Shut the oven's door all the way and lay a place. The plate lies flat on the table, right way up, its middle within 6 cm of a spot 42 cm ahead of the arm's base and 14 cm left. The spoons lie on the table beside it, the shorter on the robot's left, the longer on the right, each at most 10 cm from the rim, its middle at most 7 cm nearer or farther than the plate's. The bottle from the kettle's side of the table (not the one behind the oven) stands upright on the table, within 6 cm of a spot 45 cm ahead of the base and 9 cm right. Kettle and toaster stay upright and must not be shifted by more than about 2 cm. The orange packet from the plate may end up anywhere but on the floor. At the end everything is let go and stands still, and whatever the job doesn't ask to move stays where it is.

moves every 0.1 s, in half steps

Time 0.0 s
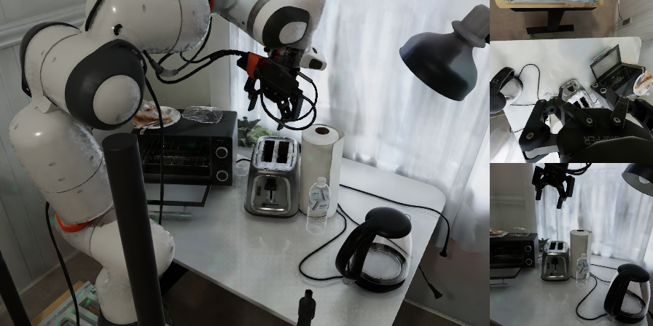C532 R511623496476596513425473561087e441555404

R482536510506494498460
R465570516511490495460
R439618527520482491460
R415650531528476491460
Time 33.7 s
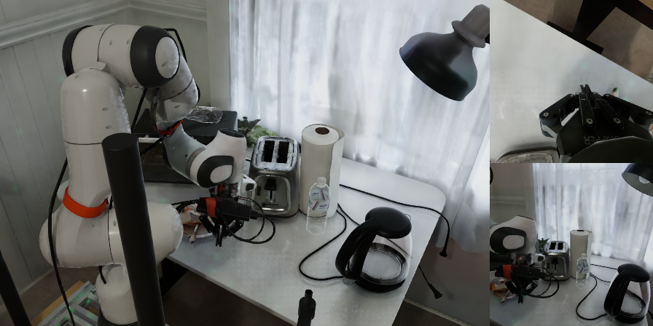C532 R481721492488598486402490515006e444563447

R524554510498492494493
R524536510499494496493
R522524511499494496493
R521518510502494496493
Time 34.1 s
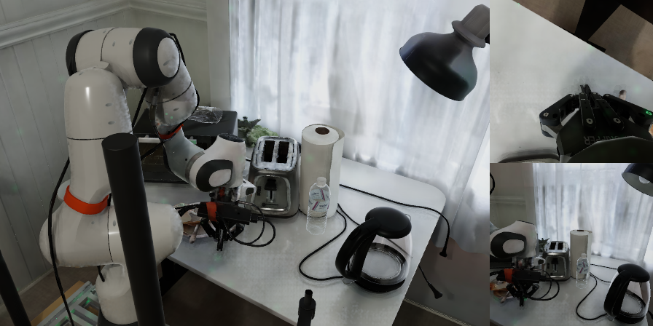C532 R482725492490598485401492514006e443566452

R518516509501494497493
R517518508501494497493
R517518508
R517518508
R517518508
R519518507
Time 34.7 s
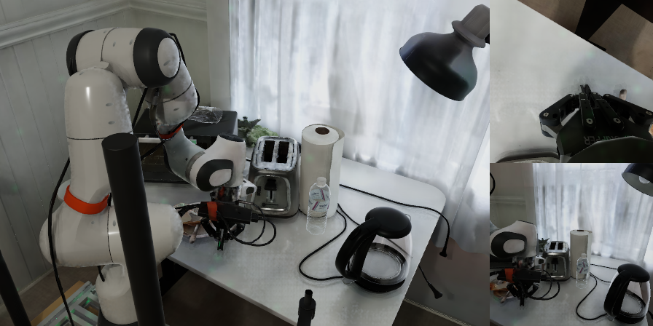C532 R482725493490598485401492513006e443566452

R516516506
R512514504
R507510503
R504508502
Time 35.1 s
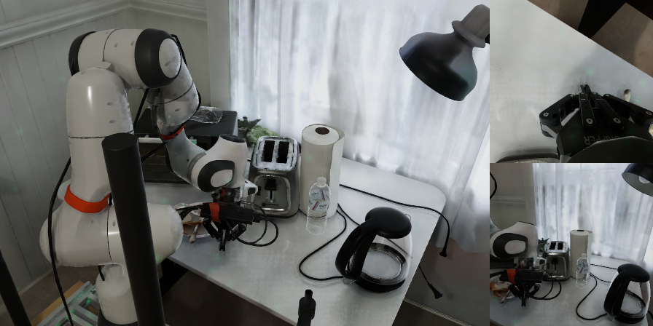C532 R483726493490598485401492512006e444567454

R506508501
R506508501
R506508501
R506508501
R504508502
R503506501
R502506499
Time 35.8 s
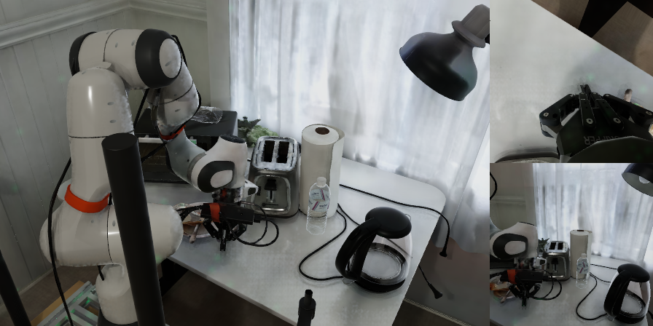C532 R484726493491598485401493512006e444567454

R502506499
R502504499
R502504499
R502504499
R502504499500500500519
R502504499500500500519
R502504499500500500518
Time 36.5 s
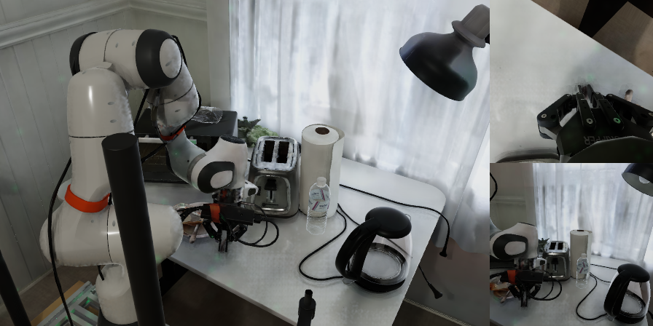C532 R484727493491598485401493512020e444568454

R503502501500500500509
hold
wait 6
R498472501499502498500
R498444501
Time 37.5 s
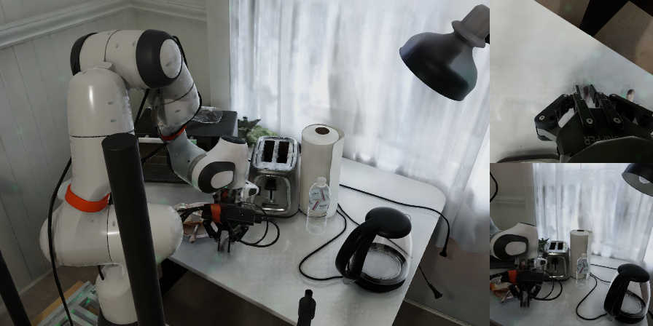C532 R485727494492598485401493512026e443567454

R468426500496504493508
R430416497494506494508
R382432493492508496506
R351452487493510497500
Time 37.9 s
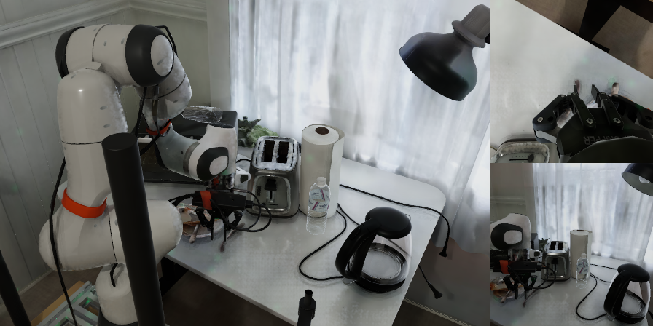C532 R478718496496598482401498513034e441563446

R358480483493510497500
R376500480493508497500
R421520483494506499500
R459534489496506498500
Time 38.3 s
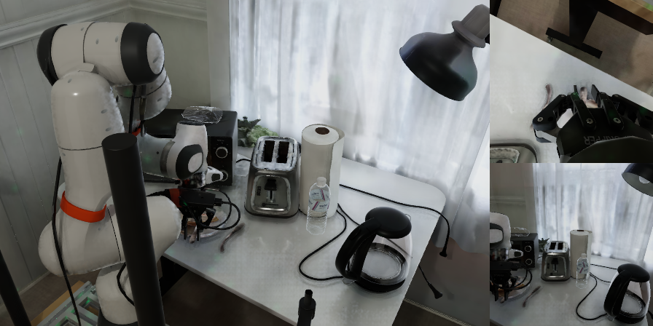C532 R461718496496598480401499514034e437561442

R486542497499506498500
R502546503
R510542508
R513536515
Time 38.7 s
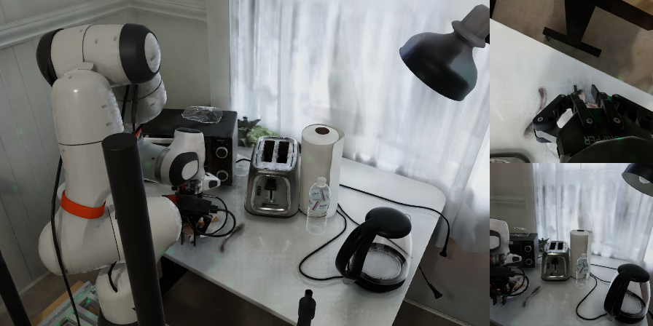C532 R459724496496598480401499517034e434564448

R512524514
R507514510
R505506504
hold
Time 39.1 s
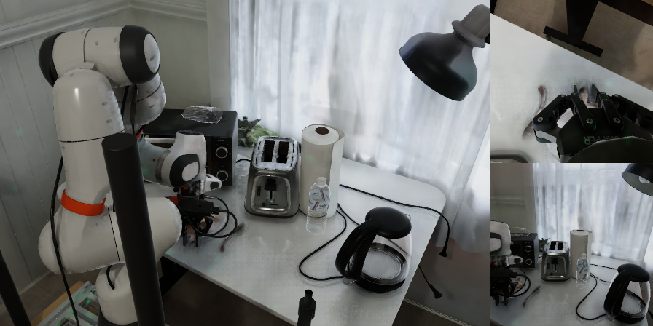C532 R460726498496598480401500517034e433566452

hold
hold
R500500500500500500466
R500500500500500500466
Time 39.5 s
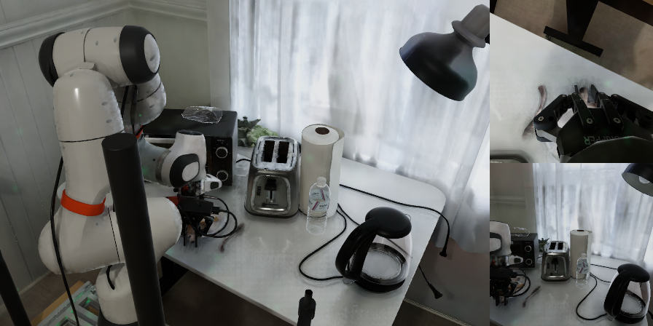C532 R460726498496598480401500517026e433566452

R500500500500500500469
R500500500500500500478
R500500500500500500488
R500500500500500500493
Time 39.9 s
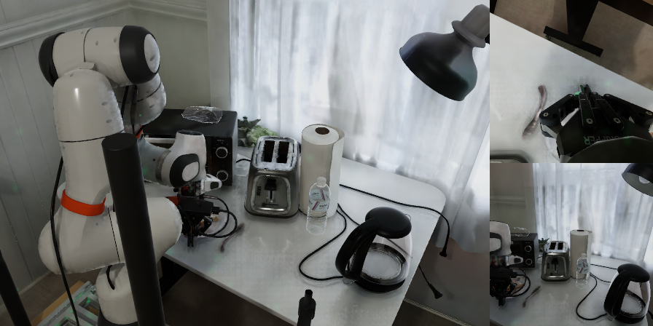C532 R460726498496598480401500517007e433566452

R500500500500500500493
R500500500500500500493
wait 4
R497496481
R493492461
R491488441
R486484422
R481460426498502501493
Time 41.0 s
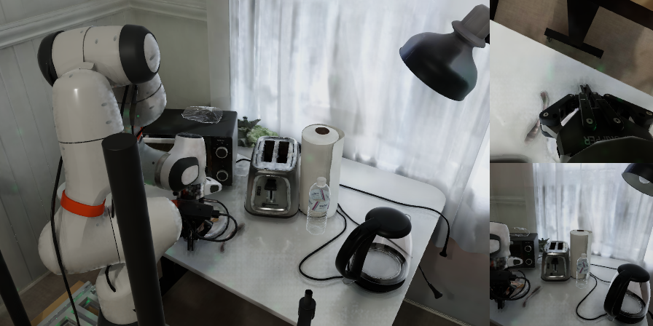C532 R460726492497598479401501516007e434564449

R473438436500506500493
R464402469503514501493
R454374493503522505493
R433376529506528508493
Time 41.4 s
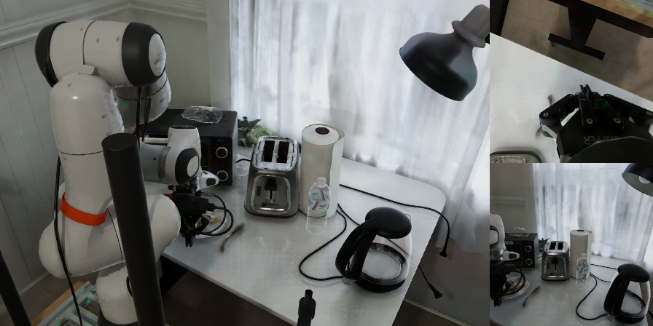C532 R459716490499598479402504521007e439559436

R420388557506532508493
R409424583503530505493
R406456600500528500493
R402482612496528498493
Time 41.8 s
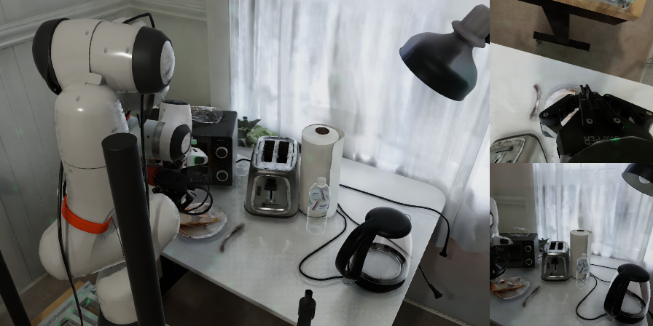C532 R446703503491599486406497535007e442557428

R405500617494528494493
R415518618493528493493
R423532615493526493493
R440558594491522494493
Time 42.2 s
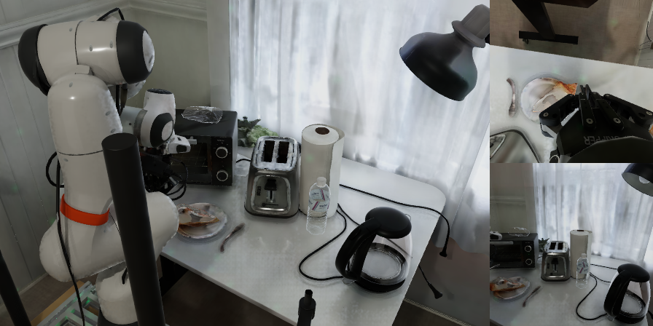C532 R432704521489599489411495546007e432561440

R456580574491516494493
R470598549490510492493
R483606536491506494493
R492598527494502494493
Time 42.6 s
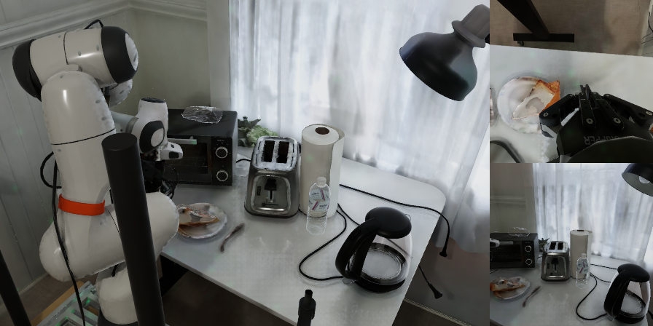C532 R426716528490599486414498551007e422569453

R499586523
R501564516e489542551
R501548512e496530537
R500528507
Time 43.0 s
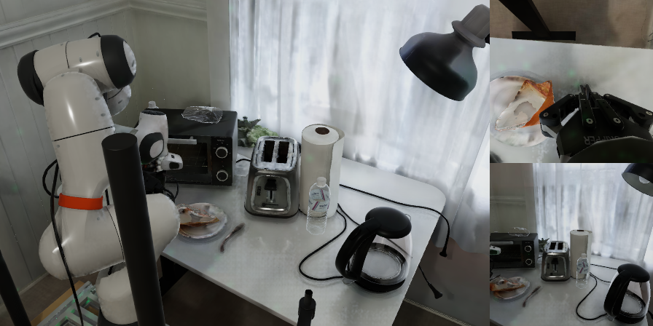C532 R426726530492598485414500551007e419575461

R499512503
R497504502
R496502501
R497502499
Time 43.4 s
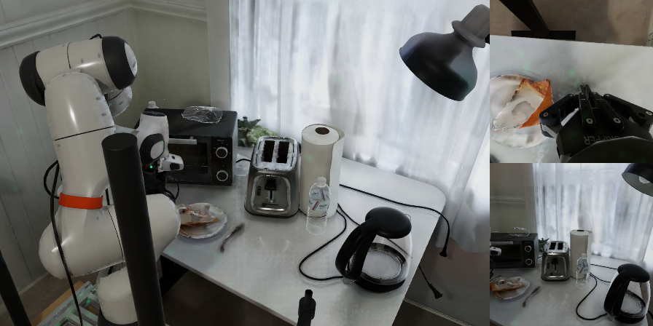C532 R426727531492599485414500551007e419576462

R498502497
R498502497
R498502497
R498502497
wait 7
R500500500500502500519
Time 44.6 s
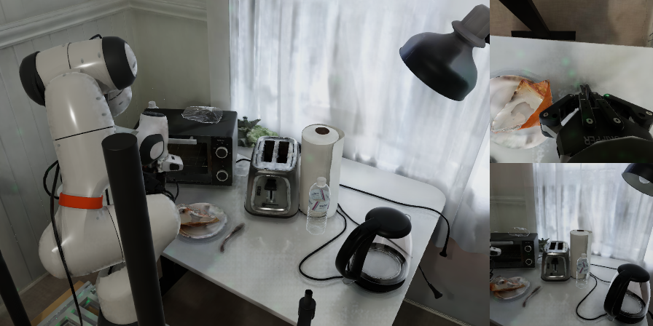C532 R426727531492598485414500551007e419576462

R500500500500502500519
R500500500500502500518
R500500500500502500509
hold
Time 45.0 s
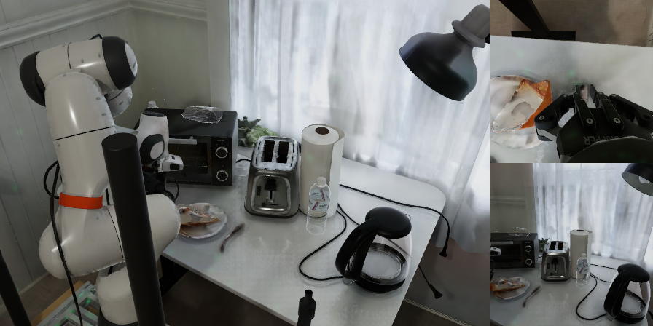C532 R426727531491598485414500551026e419576462

hold
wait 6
R503472501
R506446501
R511396502
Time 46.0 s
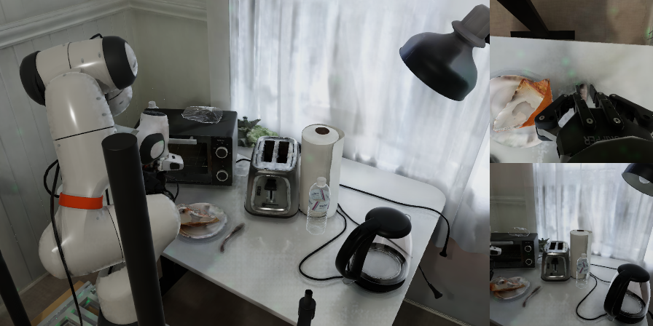C532 R427725532492599486415500552026e420575460

R516350499
R528318491500496500540
R541306482501494502540
R571320469504490499540
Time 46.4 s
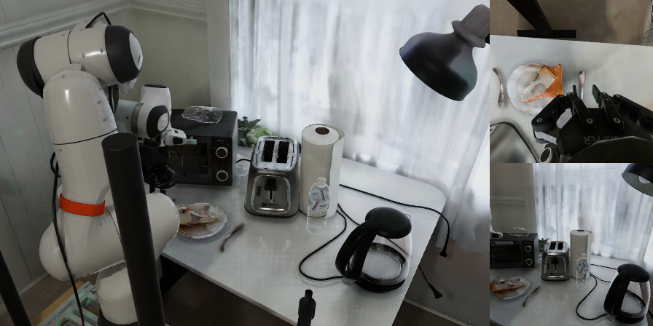C532 R432703535493599487414501550042e426566449

R597340454506488498540
R617362445508486497540
R625376439511484498532
R624388440511482498523
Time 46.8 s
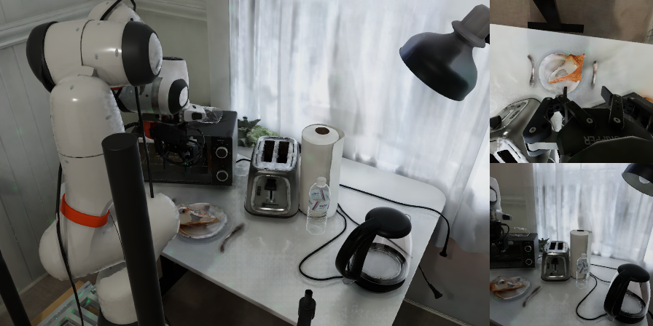C532 R451683532498600492411501546077e438558434

R619394444511480498515
R602406448509480499506
R588418455509482499500
R568434461507484500500
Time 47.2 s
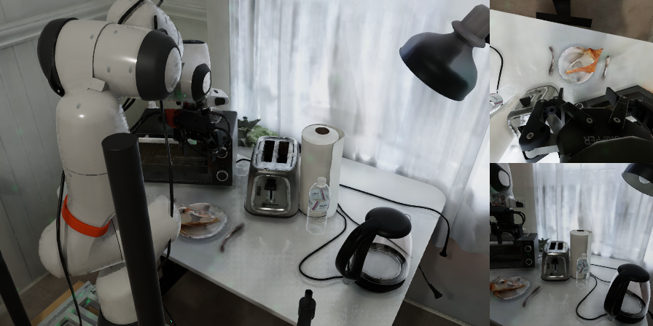C532 R468670528500600498409500541087e448556421

R554448466504484499500
R533468470502486499500
R518482476500490500500
R507492478497490499500
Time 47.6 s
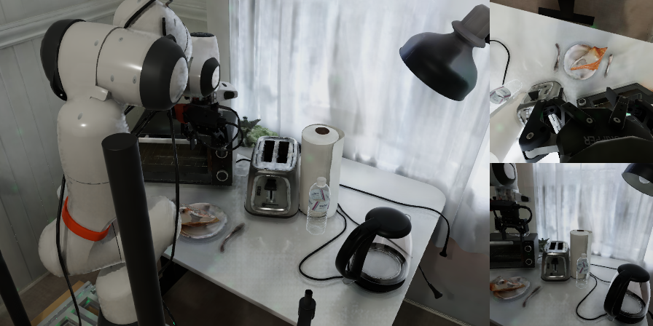C532 R473665526500600501408499539087e451556415

R504496481497492499500
R505496482497492499500
R505496482497492499500
R505494482497492499500
R505494482497492499500
R505494482497492499500
R505494482497492499500
R505494482497492499500
R504494485497494499500
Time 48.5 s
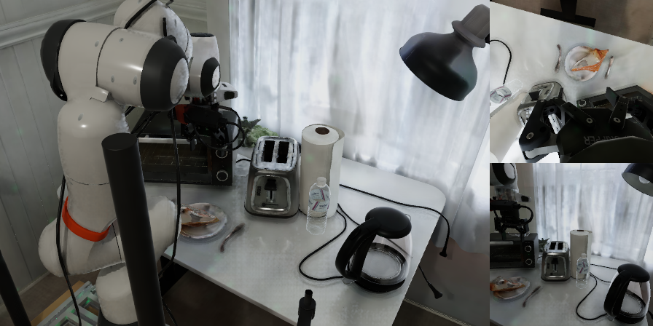C532 R473665525500600500407500537087e451556415

R502496489
R499498496
hold
hold
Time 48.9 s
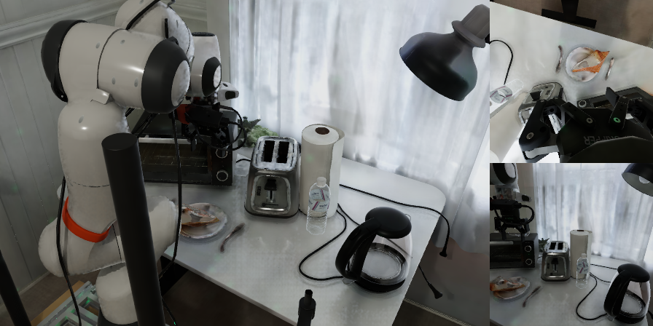C532 R474664524500600500407500536087e452556413

hold
R500500500e502500499
R509500503503498501500e500500500
R526500506505496504500e495500503
R544500511509496506500e491498508
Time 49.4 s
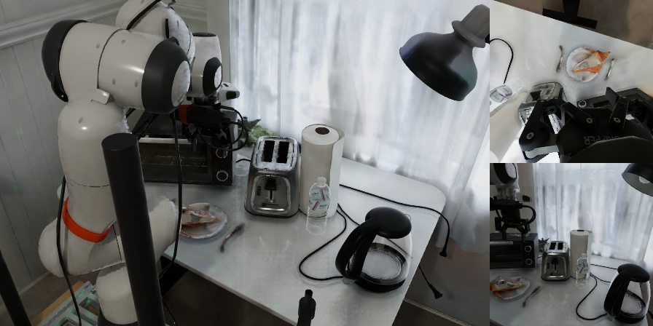C532 R475664523500600500406500534087e452556413

R563500518513496508500e487498516
R580502525517496508500e482498527
R597506529519494507500e480500538
R612514530519494504500e480500552
